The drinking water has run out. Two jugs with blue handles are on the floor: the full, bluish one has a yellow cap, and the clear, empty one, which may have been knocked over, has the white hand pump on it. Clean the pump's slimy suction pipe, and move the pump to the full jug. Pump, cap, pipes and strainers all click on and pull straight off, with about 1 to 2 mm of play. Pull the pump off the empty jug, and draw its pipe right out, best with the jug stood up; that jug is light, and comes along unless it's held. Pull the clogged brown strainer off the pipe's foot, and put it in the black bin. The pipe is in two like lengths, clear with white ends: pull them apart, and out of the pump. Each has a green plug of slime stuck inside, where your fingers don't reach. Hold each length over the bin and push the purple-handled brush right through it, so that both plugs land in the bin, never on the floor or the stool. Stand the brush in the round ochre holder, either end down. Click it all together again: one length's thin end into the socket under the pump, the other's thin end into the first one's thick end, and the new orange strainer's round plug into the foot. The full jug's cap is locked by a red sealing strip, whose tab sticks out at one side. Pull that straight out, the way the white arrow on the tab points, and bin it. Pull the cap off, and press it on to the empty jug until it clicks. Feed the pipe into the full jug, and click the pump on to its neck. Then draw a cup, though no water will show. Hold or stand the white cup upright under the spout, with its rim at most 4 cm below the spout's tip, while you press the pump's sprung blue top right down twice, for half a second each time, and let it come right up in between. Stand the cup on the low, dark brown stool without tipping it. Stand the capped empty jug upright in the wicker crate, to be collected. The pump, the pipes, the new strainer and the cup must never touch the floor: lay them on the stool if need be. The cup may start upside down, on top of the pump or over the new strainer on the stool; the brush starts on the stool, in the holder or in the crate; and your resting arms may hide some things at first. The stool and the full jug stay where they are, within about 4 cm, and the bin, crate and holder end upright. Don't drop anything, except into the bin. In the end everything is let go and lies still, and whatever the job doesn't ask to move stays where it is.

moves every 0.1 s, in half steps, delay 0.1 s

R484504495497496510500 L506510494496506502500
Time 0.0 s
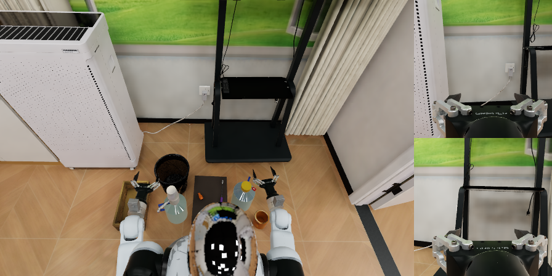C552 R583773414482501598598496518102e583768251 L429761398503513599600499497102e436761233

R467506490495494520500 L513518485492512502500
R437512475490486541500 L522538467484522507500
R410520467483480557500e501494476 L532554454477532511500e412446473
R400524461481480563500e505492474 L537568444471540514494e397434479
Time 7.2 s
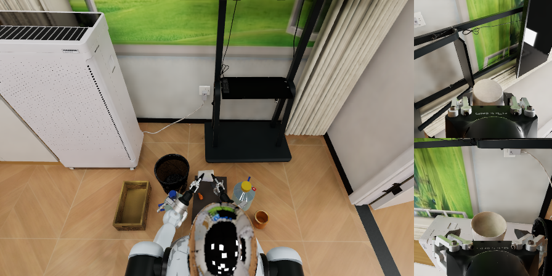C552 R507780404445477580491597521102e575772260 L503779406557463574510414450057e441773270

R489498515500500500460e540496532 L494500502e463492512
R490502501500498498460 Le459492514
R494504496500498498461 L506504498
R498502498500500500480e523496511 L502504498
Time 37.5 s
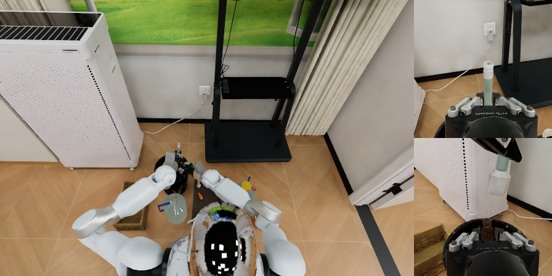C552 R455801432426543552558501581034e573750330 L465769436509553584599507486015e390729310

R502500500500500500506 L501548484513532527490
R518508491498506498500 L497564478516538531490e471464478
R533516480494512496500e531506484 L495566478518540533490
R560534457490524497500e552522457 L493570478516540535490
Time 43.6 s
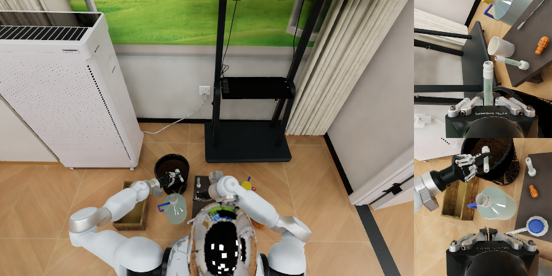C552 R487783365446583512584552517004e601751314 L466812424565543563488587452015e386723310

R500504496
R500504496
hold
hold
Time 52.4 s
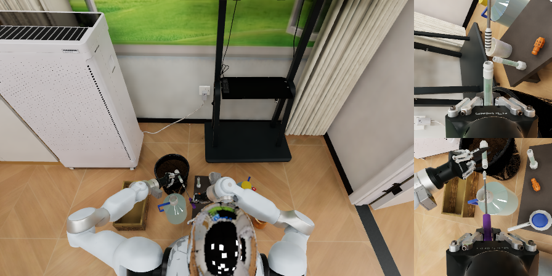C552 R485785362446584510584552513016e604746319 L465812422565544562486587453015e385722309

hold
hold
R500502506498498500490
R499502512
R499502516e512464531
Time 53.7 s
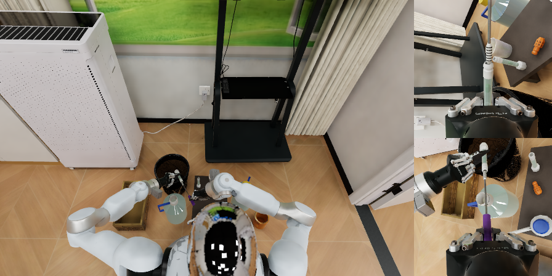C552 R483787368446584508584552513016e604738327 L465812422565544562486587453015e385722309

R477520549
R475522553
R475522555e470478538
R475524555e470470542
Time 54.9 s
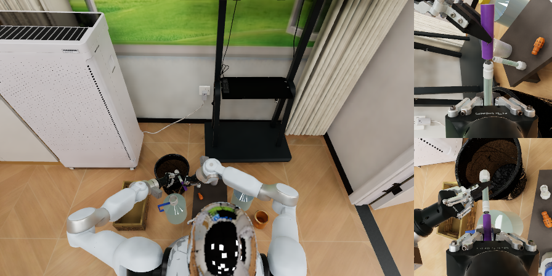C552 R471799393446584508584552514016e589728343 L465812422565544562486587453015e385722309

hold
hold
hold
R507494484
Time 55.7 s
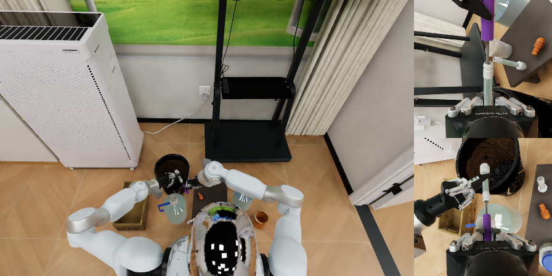C552 R476794383446584508584553512016e597727340 L465812422565544562486587453015e385722309

R543462414
R540462416
R536464422
R525476443
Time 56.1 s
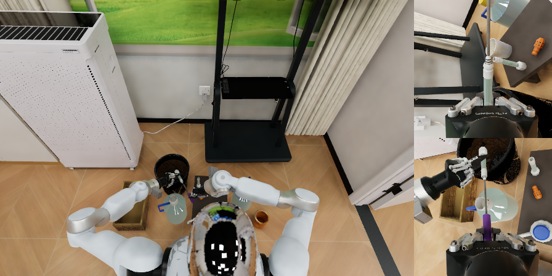C552 R483788369447584508584552513016e608724335 L465812422565544562486587453015e385722309

R514484461
R513492487
R516496507
R534498532
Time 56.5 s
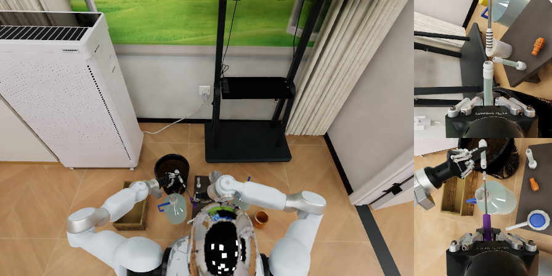C552 R487785363447584507584552514016e613722332 L465812422565544562486587453015e385722309

R549498549
R559498563 L509500483494496494490
R557498563 L520498467489492489490
R549496551 L546498429477484475490
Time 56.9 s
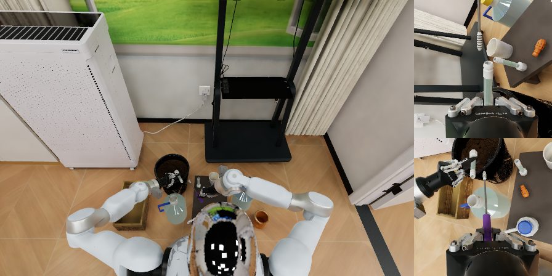C552 R496785372447584507584552514016e617719330 L465812421564544563489586450015e385722308

R538496542 L565494402468478466490
R526496529e512470503 L582500387464476460490
R519498521e510468505 L586500391462474458490
R515500511 L592518425458472456490
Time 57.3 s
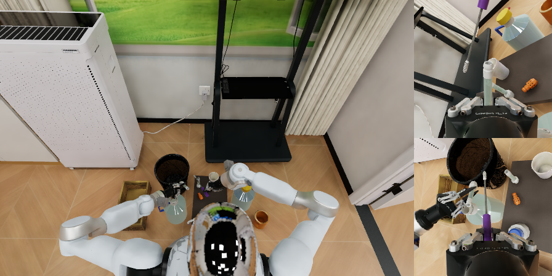C552 R503785379446584507584552513016e620715329 L479813400563543564525567430015e383724301

R506500504 L594532461458470454490e532568490
L595550513464472458490e559594511
Re502478508 L585568550464474462490
Re502474508 L570574576468474468490
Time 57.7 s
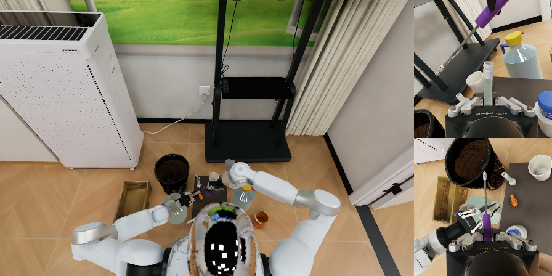C552 R503785380446584507584552513016e621713329 L496821397563543565554536424015e390736301

R506498504 L564572583472476469490
L554564573477480473490
L542556566479482479490
L525538547485488487490
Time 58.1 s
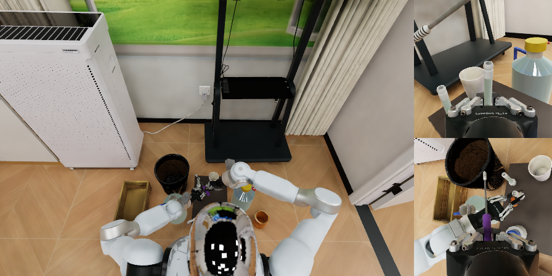C552 R503785380447584508584552513016e621711330 L511835411562543566570507429015e408751309

Re501472510 L516522531494492492490e540526504
Re501474510 L503508518498496496490e520516497
R504500502 L500502506
R500502500
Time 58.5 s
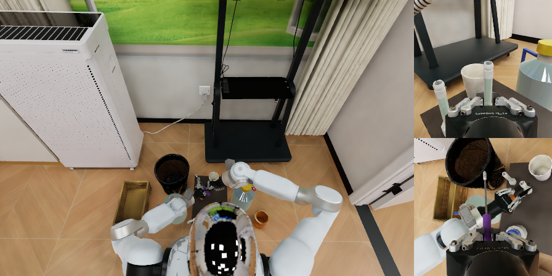C552 R503785380447584507584552514016e621708331 L514839416561543566574499432015e416756310

hold
hold
hold
hold
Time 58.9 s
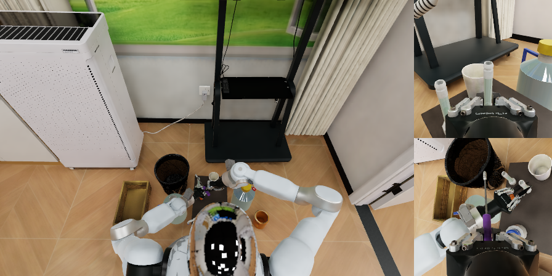C552 R504785380447584507584552513016e621708331 L513839416561543566574499432015e416756310

hold
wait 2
R499494482500498496490 L502510498
R500488462502496494490 L500520498
R498478434503494490490 L500524498
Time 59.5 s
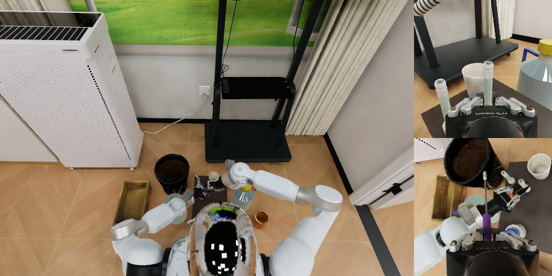C552 R504784378448585507585551514016e621707331 L513840417561543566574499432015e416756310

R502474416505492486490 L500522498
R496476430503490490490 L502518496
R498484454502494494490 L502516496
R501494482 L502510496
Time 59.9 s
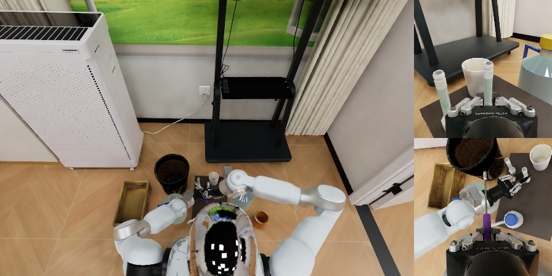C552 R504780365454589507588544519016e622704331 L513844417561543567574499433015e419757311

R500498492 L502504498
L502502496500500500528
L502502496500500500528
L491494484500500500522
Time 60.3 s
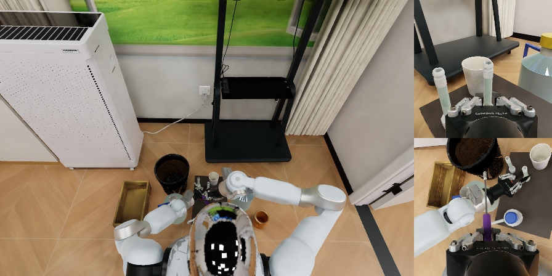C552 R503779363455589508588543519016e622704331 L513845417561543567574499433027e418757310

L481486477500500500507
L454476458498496502500
L437464445500492500500
L436468465500474498500
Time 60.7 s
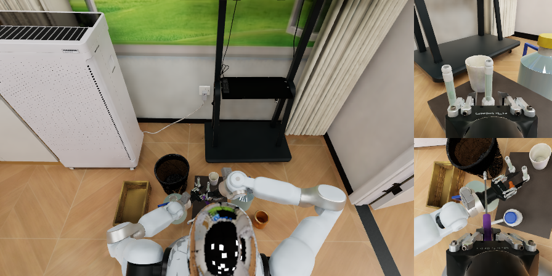C552 R504780363455589508588543519016e622704331 L506841411559543568575500434041e412755306

L440480493500458498500
L458486504500458498500e507524452
L458494510498460500500e520528459
L474494509500470498500
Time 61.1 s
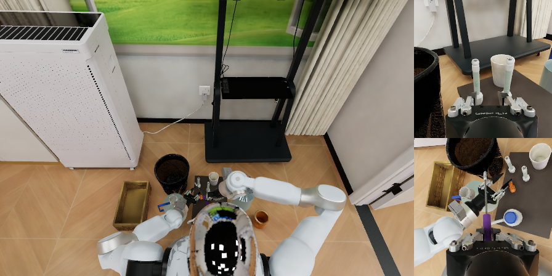C552 R504780363455589508588543519015e622704331 L492838410538544582591501458041e407755296

L486494507500482498500
L492498504500492498500
L498496502
hold
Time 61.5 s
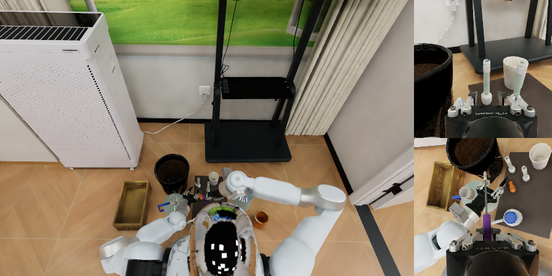C552 R504780363455589508588543519015e623704331 L490838411528543585595500469041e410758293

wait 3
R522500495 L507508520
R542500490 L514518537
R544500490 L517526559
R536500490 L518532569
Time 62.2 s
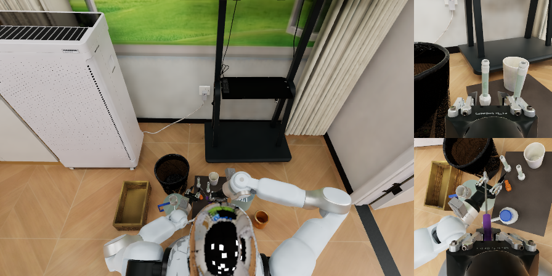C552 R509780362456589508589542519015e626703327 L492840416529543585595499468041e413760296

R520500493 L513526559
R506502496 L506520544
R498500496 L499514522500498502464
L498506508500500502464
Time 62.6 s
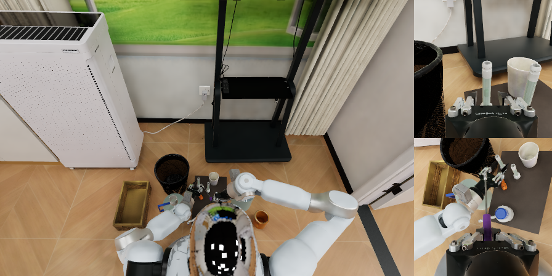C552 R513779361456589508589542519015e629702324 L495845426529543586595499469031e422762303

L500502500500500500475
L500500500500500500492
Re500488502 L498500500500500500492
Re500488502 L500500500500500502492
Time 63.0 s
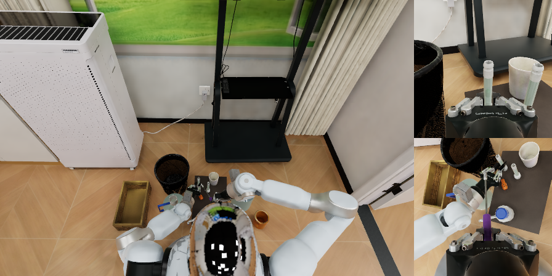C552 R513780361455589507588543519015e629702324 L495845426528543586595499469015e422762303

L500482500
L500460500
L489420487511510511490
L480392471519522523490e418462468
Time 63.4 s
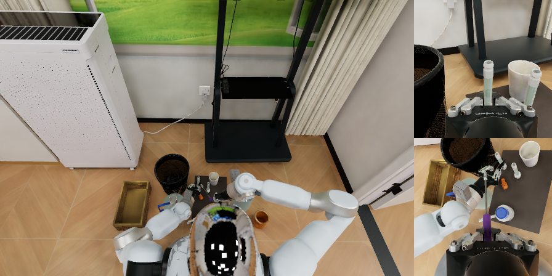C552 R513780361455589508588543519016e629701324 L494837426529542586594504467015e415759302

L469390452528532535490e402446463
L467392444534538540490
Re500486504 L459410450534540544490
Re500484504 L460422458534540544490
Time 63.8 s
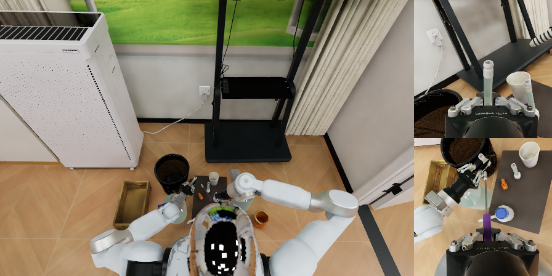C552 R513780361455589508588543519016e629700324 L486818418538534586579536451015e399748297

L455440482534540544490
L450458499534540544490
R482502501 L443480521535538546490
R464500502 L436498537535538546490
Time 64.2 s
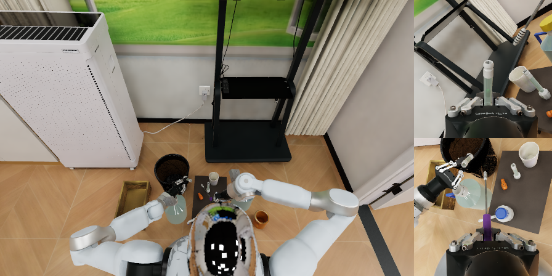C552 R512779361455589508588543519016e628699326 L477806415554527580545571446015e388734297

R430500506 L440504541530532540490e499488520
R404502509 L440508541526524535490e503494518
R402500507502498502490 L460502530517516523490
R416500508 L473498523511508513490
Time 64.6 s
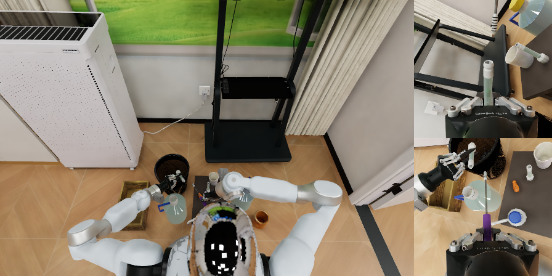C552 R495779362455589508588543520016e617702336 L466806423565528571509590457015e386731301

R446502507e453534527 L490500509504504506490
R464502504e469534512 L496502502
R484504501
R494502500
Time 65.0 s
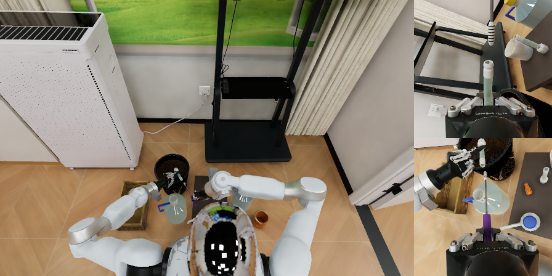C552 R487779363455589508588543520016e609707341 L464806424565528571506591459015e387730302

R500502504
R502502504
R502502504
hold
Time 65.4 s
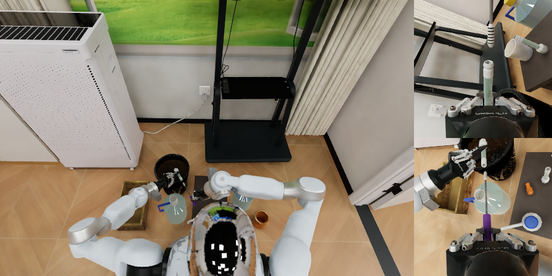C552 R486779363455589508588543520016e609707342 L464806423565528570506591459015e387730302

hold
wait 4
R494500508
R491504515500498502490
R491504515
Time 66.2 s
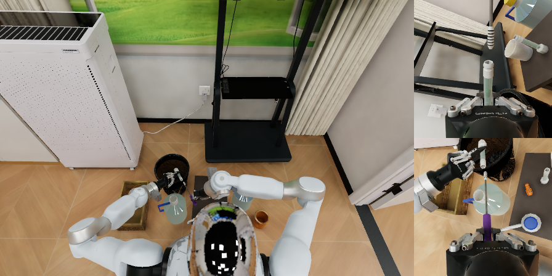C552 R486780365454588508588544520015e608707342 L465806423565528570506591459015e387730302

R493504512
R494502504e496518498
Re500518494
R494504502
